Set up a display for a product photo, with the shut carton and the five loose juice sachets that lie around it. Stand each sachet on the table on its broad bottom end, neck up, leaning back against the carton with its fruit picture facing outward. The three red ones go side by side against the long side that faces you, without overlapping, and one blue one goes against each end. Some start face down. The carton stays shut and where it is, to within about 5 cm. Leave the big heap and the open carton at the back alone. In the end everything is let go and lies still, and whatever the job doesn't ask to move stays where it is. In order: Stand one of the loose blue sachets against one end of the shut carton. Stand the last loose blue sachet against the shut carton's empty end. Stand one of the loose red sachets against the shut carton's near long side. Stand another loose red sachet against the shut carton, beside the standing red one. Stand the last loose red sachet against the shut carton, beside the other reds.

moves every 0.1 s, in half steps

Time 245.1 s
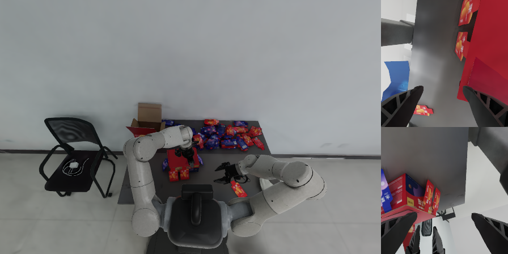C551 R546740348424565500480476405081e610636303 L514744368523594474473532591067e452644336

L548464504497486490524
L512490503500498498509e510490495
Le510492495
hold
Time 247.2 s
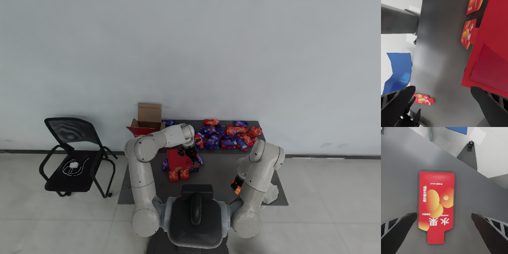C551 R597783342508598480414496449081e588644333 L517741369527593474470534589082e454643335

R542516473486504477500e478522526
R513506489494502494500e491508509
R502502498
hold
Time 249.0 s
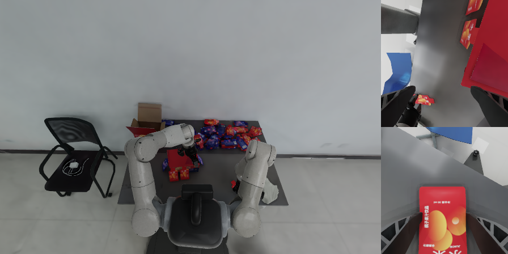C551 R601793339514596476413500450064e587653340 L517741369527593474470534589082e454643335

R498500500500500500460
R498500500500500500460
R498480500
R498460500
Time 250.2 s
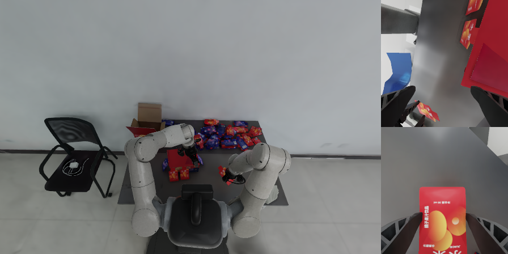C551 R573766357497600508423503436064e582630320 L517741369527593474470534589082e454643335

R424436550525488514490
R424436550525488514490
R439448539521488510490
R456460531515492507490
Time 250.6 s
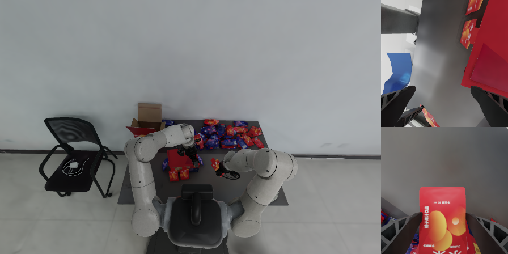C551 R560755365489597522428507431064e582625313 L517741369527593474470534589082e454643335

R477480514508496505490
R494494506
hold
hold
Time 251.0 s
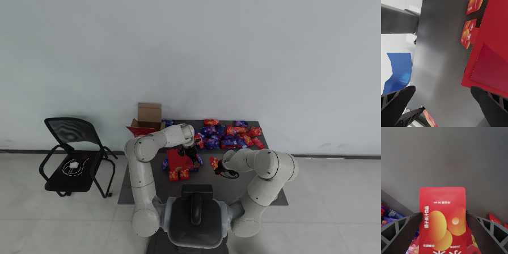C551 R557753367486596525429508430064e582625311 L517741369527593474470534589082e454644336

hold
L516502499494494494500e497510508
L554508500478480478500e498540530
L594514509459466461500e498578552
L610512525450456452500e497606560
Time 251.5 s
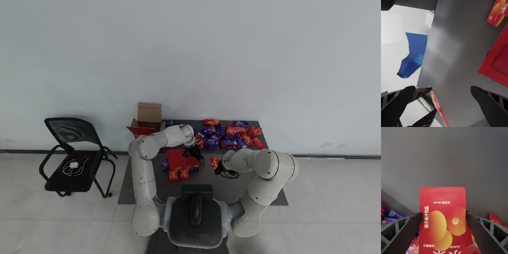C551 R557753367486596525429508430064e582625311 L532742370551577462465559573082e454654342

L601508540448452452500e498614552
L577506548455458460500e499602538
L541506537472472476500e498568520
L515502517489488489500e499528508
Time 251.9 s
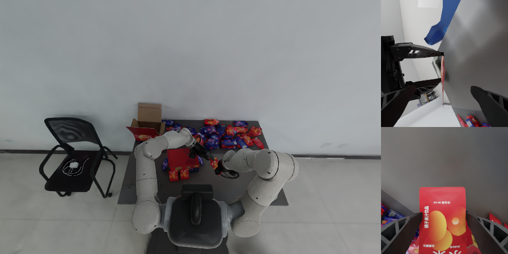C551 R557753367486596525429508430064e582625311 L546743377576551461467583545082e454671349

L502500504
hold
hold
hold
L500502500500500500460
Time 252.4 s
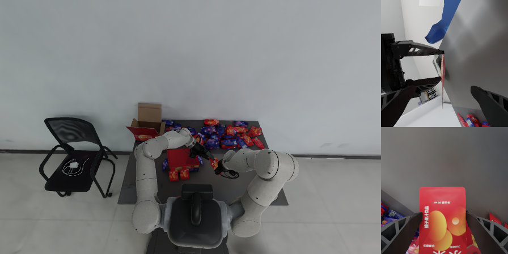C551 R557753367486596525429508430064e582625311 L546743377577551461467584544075e454671349

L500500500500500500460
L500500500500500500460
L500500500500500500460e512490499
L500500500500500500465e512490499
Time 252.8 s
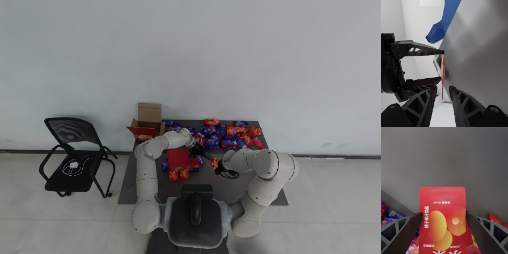C551 R557753367486596525429508430064e582625311 L546743377577550461468584544010e454671349

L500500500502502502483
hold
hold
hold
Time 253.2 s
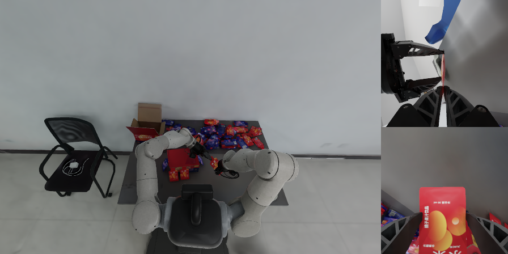C551 R557753367486596525429508430064e582625311 L546743377577551461467583544002e455670349

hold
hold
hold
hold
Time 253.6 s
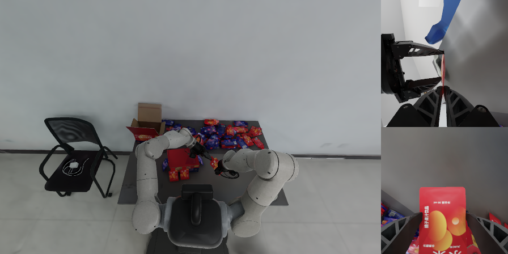C551 R557753367486596525429508430064e582625311 L546743377577551461467583545002e455670349

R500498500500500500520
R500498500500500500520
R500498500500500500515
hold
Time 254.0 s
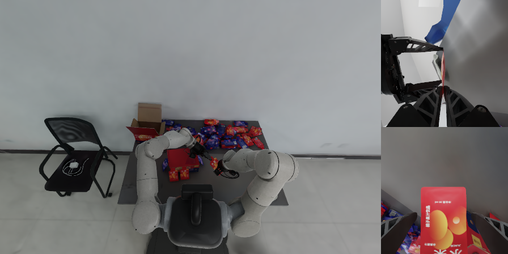C551 R557753367486596526429508430081e582624310 L546743377577551461467583545002e455670349

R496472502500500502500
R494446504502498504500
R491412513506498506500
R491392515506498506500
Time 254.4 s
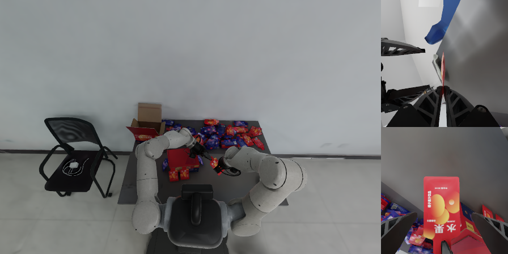C551 R555740367483595525430506429081e583621301 L546743377577551461467583545002e455670349

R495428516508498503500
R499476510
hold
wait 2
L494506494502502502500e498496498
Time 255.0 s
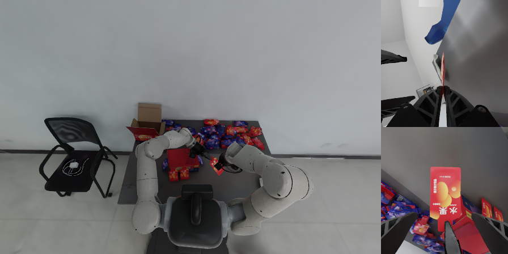C551 R555734369482594527430507429081e583619295 L546743377577551461467583545002e455670349

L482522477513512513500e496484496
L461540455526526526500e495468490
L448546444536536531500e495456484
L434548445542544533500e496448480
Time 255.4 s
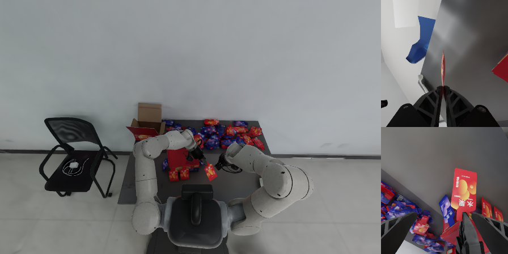C551 R555734369482594527430507429081e583619295 L539751370560570461464567565002e454664347

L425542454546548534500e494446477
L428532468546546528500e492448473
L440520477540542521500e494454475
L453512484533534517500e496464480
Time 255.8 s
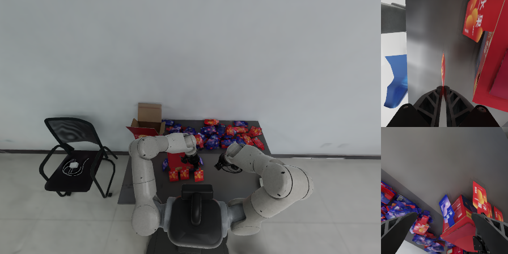C551 R555734369482594527430507429081e583619295 L523758364528593476483529594002e453653342

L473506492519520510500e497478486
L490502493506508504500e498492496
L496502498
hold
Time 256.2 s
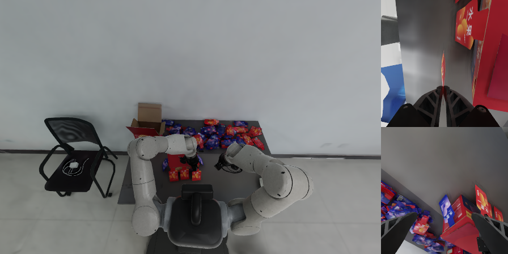C551 R555734369482594528430507429081e583619295 L520759363524595480488523596002e453651341

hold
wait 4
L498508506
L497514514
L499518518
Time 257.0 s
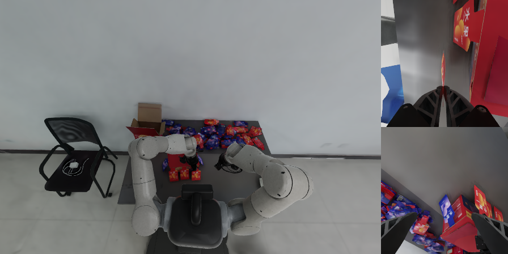C551 R555734369482594528430507429081e583619295 L520761365524595480488524596002e454652342

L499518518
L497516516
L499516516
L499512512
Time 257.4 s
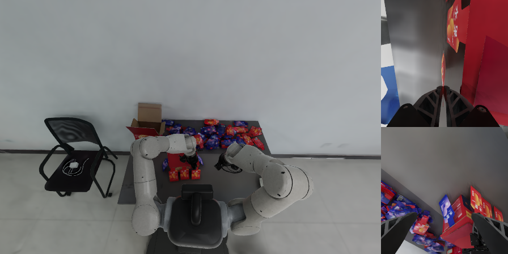C551 R555734369482594528430507429081e583619295 L520764368524595480488524596002e455655343

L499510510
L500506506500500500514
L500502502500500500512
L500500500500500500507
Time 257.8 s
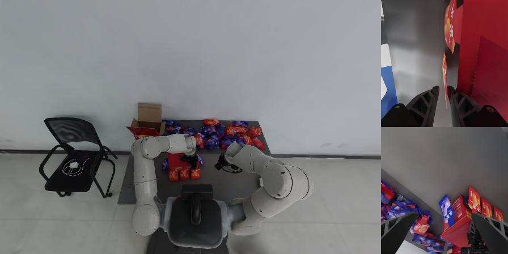C551 R555734369482594528430507429081e583619295 L519765369524595480487524596012e455656344

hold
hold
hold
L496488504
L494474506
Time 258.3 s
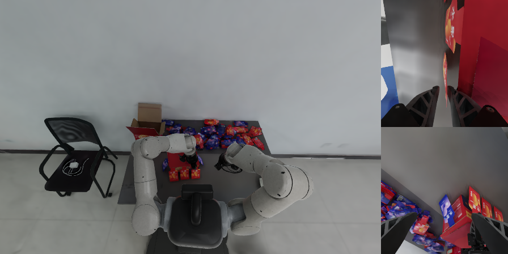C551 R555734369482594528430507429081e583619295 L519764369524595479488524596012e455655344

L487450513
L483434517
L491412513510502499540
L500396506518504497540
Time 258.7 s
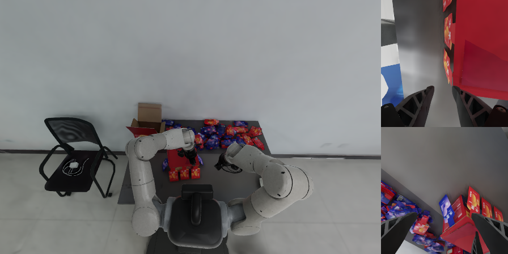C551 R555734369482594528430507429081e583619295 L517748372524596483489520597037e452647338

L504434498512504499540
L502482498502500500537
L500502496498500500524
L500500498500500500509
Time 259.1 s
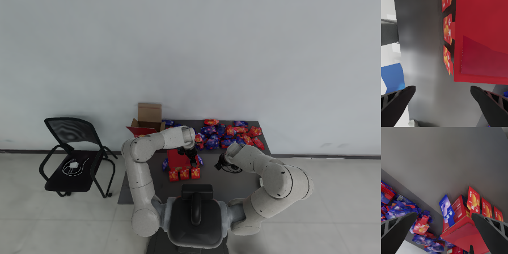C551 R555734369482594528430507429081e583619295 L517743371524596486490517598082e451643334

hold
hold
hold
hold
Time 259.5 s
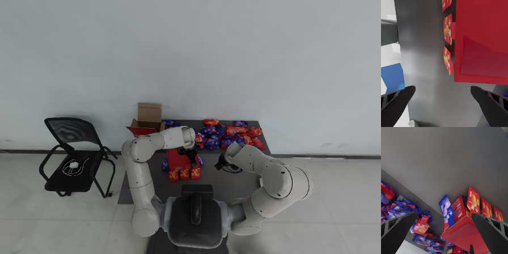C551 R555734369482594528430507429081e583619295 L517743371524596486490517598082e451643334

hold
hold
hold
hold
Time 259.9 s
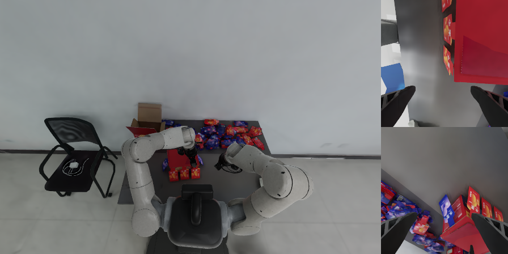C551 R555734369482594528430507429081e583619295 L517743371524596486489517598082e451643334

hold
hold
hold
hold
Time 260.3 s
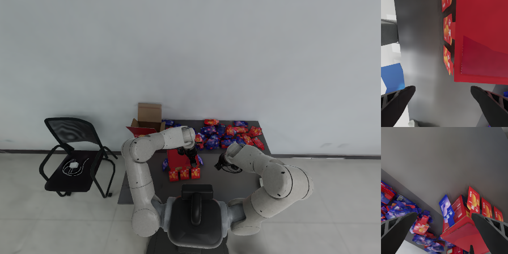C551 R555734369482594528430507429081e583619295 L517742371524596486490517598082e451643334

done
